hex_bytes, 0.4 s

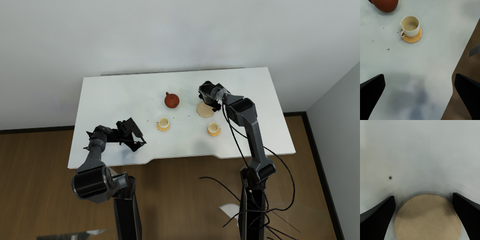R 174 1059 646, 21 96 18, 64 0 -77, 89. L -214 936 395, 46 82 34, 57 2 -82, 100. Camera 1072, -1 89 46, 100 1 0

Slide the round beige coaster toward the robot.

6157E77768277FB7211EC800800800800800800000
